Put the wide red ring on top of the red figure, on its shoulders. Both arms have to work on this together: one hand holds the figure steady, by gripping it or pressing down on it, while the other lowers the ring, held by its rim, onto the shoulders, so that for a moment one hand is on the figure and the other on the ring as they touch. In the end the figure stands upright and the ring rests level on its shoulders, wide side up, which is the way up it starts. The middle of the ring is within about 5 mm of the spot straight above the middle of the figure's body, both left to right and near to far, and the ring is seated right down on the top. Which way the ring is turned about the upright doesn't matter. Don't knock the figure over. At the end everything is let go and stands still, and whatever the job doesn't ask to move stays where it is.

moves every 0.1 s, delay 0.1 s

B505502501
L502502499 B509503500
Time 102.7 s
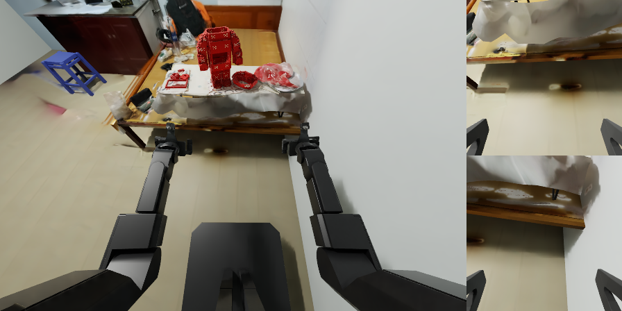C559 R575634351508553584599484500099e582609234 L438635350491555583599514501099e433609233

L502502499 B514505500
L501502499 B518506500
B519507500
B520507500
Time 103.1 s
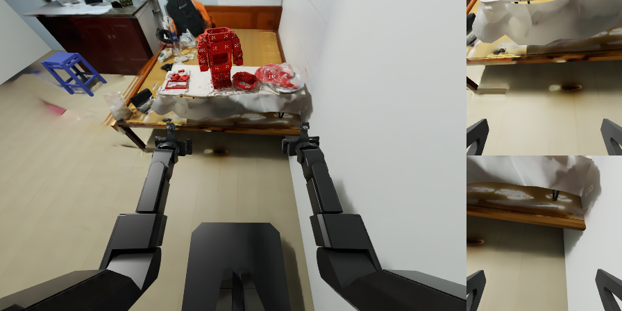C559 R575634351508553584599484500099e582609234 L438634350491554583599514501099e433609232

B520507500
B520507500
B520507500
B519507499
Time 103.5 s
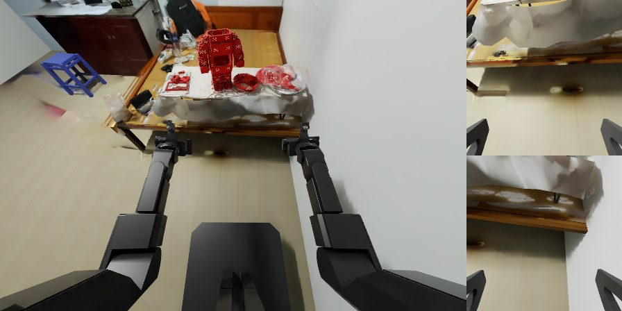C559 R575634351508553584599484500099e582609234 L438634350491554583599514501099e433609232

B519507500
B519507500
B519507500
B520507500
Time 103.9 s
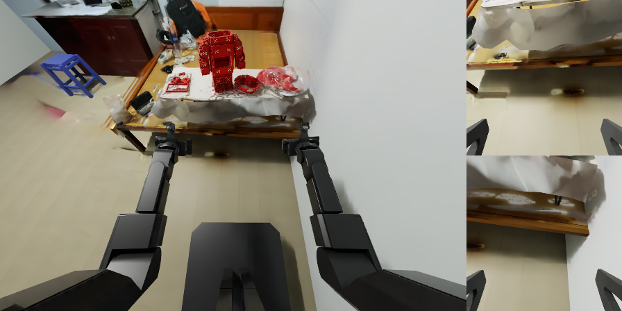C559 R575634351508553584599484500099e582609234 L438634350491554583599514501099e433609232

B520507500
B520507500
B520507500
B519507500
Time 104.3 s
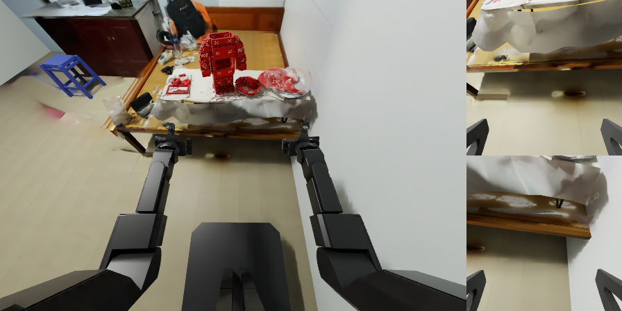C559 R575634351508553584599484500099e582609234 L438634350491554583599514501099e433609232

B519507499
B519507499
B519507500
B519507500
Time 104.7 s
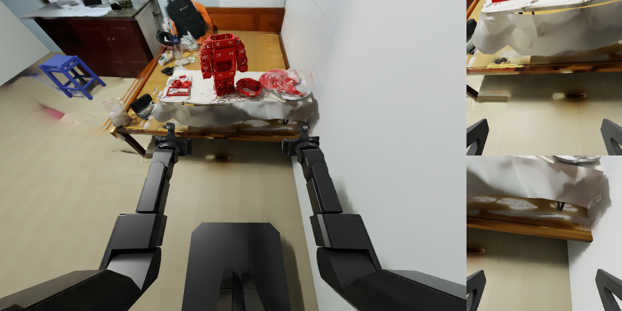C559 R575634351508553584599484500099e582609234 L438634350491554583599514501099e433609232

B520507500
B520507500
B520508500
B520508500
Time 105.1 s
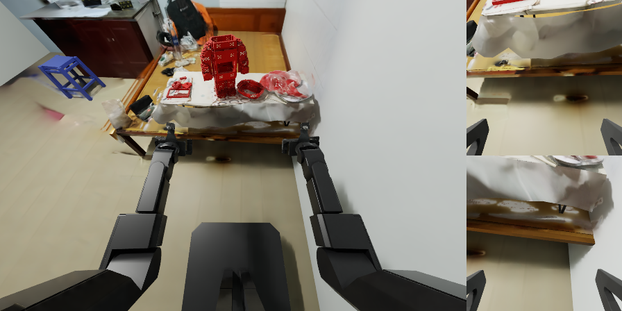C559 R575634351508553584599484500099e582609234 L438634350491554583599514501099e433609232

B519508500
B519507500
B519507500
B519507500
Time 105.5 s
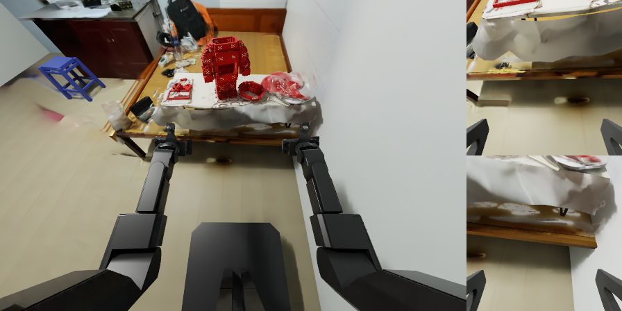C559 R575634351508553584599484500099e582609234 L438634350491554583599514501099e433609232

B520507499
B520507499
B520507500
B520507500
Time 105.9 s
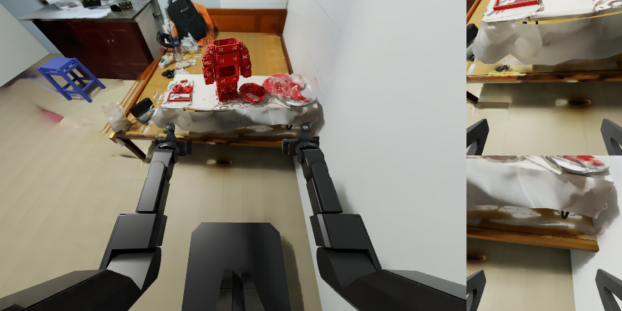C559 R575634351508553584599484500099e582609234 L438634350491554583599514501099e433609232

B519507500
B519507500
B519507500
B519507500
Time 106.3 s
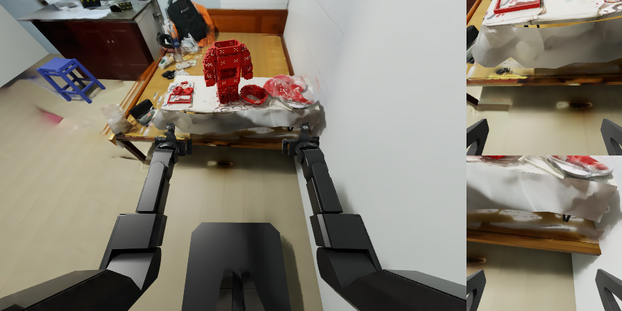C559 R575634351508553584599484500099e582609234 L438634350491554583599514501099e433609232

B519507500
B520507500
B520507500
B520507500
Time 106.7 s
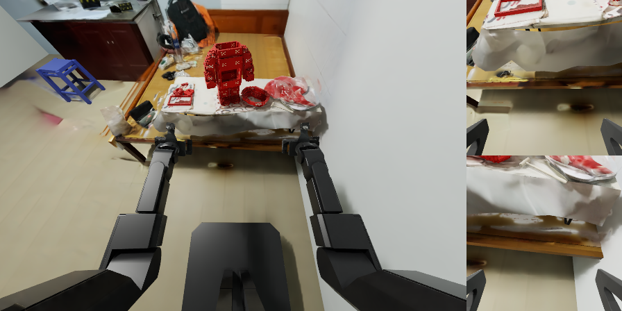C559 R575634351508553584599484500099e582609234 L438634350491554583599514501099e433609232

B520507499
B519507499
B519507500
B519507500
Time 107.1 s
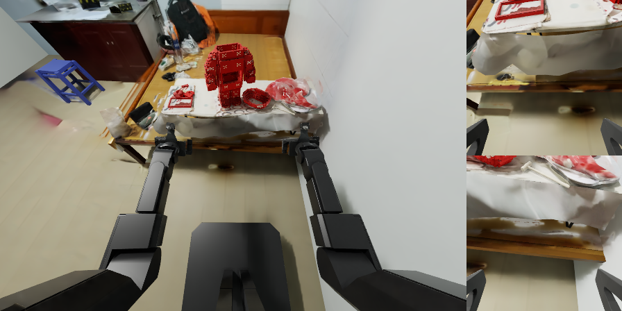C559 R575634351508553584599484500099e582609234 L438634350491554583599514501099e433609232

B519507500
B520507500
B520507499
B520508500
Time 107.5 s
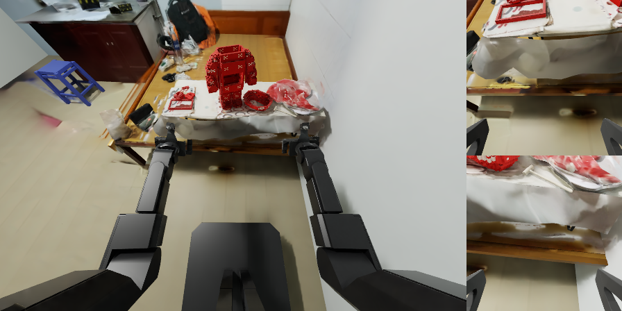C559 R575634351508553584599484500099e582609234 L438634350491554583599514501099e433609232

B520508500
B519508499
B519507500
B519507500
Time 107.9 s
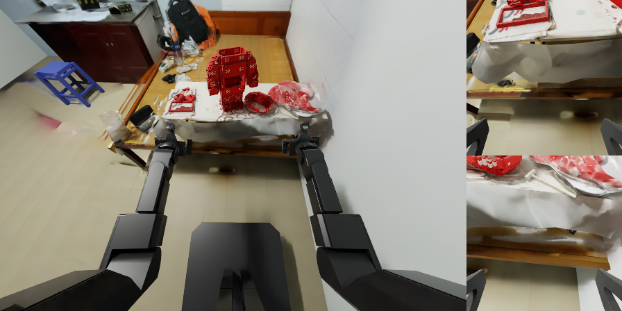C559 R575634351508553584599484500099e582609234 L438634350491554583599514501099e433609232

B519507500
B519507500
B520507499
B520507499
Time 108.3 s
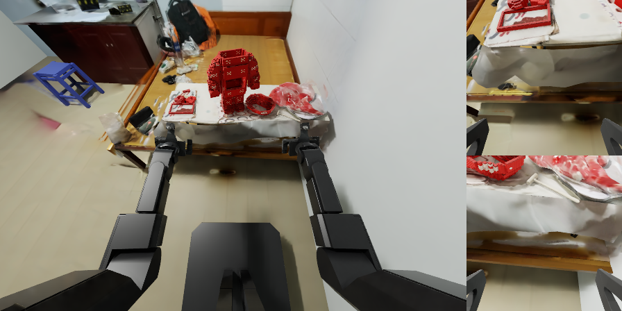C559 R575634351508553584599484500099e582609234 L438634350491554583599514501099e433609232

B520507500
B520507500
B519507500
B519507500
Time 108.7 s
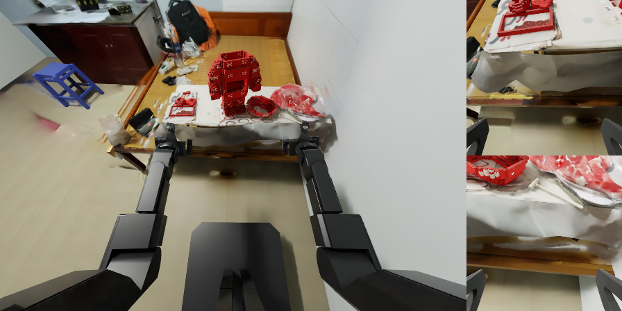C559 R575634351508553584599484500099e582609234 L438634350491554583599514501099e433609232

B519507500
B519507500
B520507500
B520507499
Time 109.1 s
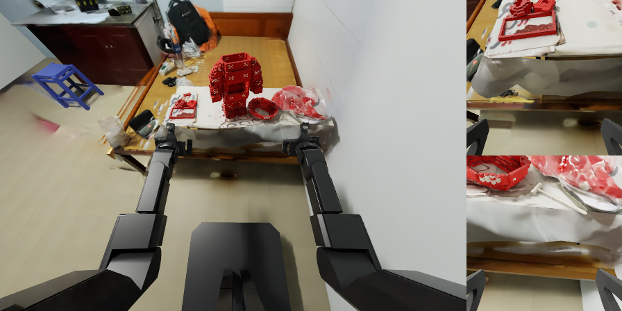C559 R575634351508553584599484500099e582609234 L438634350491554583599514501099e433609232

B520507499
B520507500
B519507500
B519507500
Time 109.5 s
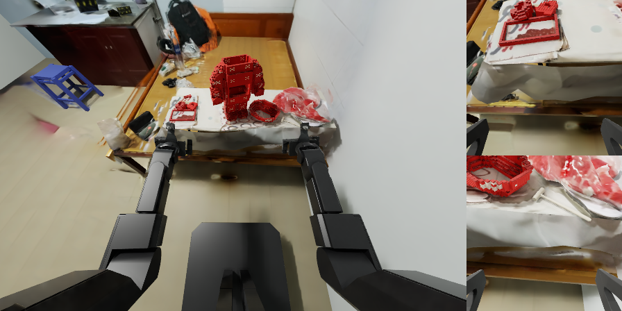C559 R575634351508553584599484500099e582609234 L438634350491554583599514501099e433609232

B519507500
B519507499
B519507500
B519507500
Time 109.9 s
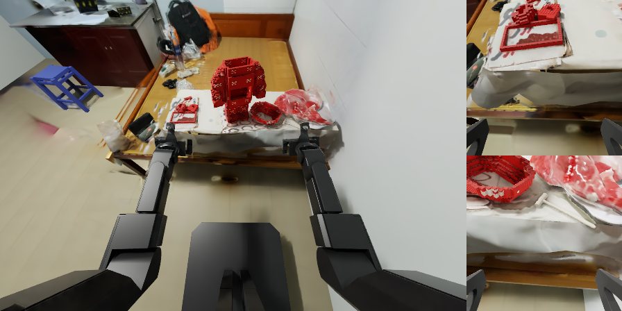C559 R575634351508553584599484500099e582609234 L438634350491554583599514501099e433609232

B520507499
B520507500
B520508500
B520508499
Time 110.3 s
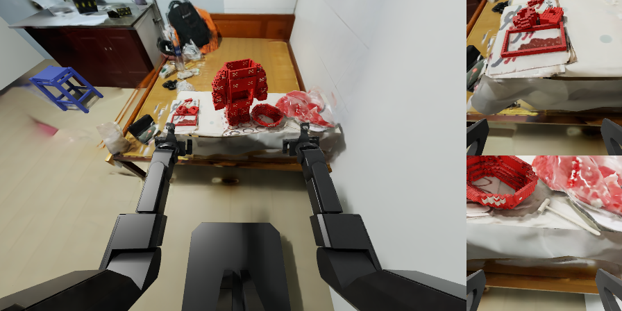C559 R575634351508553584599484500099e582609234 L438634350491554583599514501099e433609232

B519508499
B519507500
B519507500
B519507499
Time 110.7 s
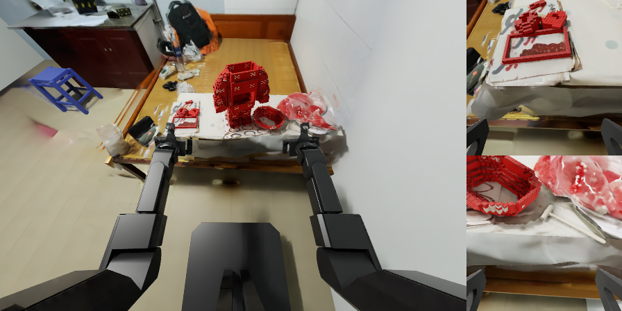C559 R575634351508553584599484500099e582609234 L438634350491554583599514501099e433609232

B520507500
B520507500
B520507500
B520507500
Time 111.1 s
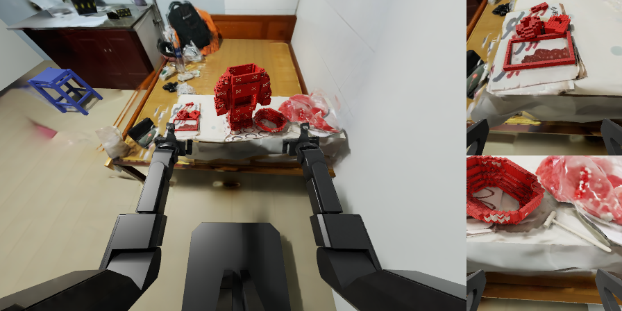C559 R575634351508553584599484500099e582609234 L438634350491554583599514501099e433609232

B519507500
B519507499
B519507500
B519507500
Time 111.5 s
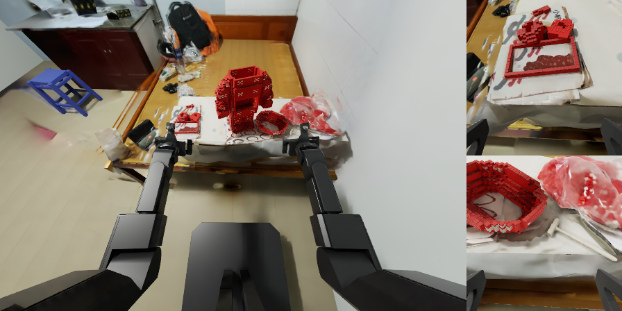C559 R575634351508553584599484500099e582609234 L438634350491554583599514501099e433609232

B519507500
B520507500
B520507499
B520507499
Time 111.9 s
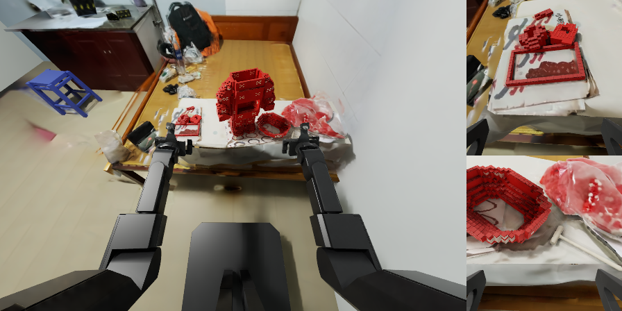C559 R575634351508553584599484500099e582609234 L438634350491554583599514501099e433609232

B520507500
B519507500
B519507500
B519507499
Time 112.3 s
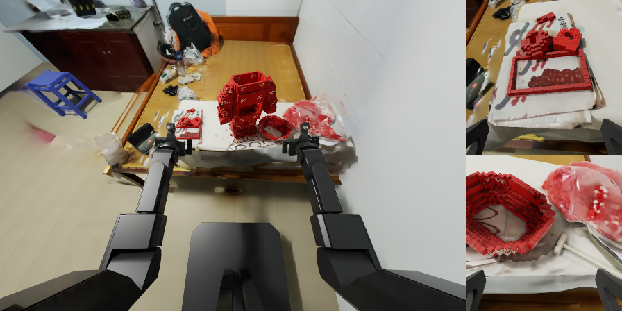C559 R575634351508553584599484500099e582609234 L438634350491554583599514501099e433609232

B519507499
B520508500
B520508500
B520508500
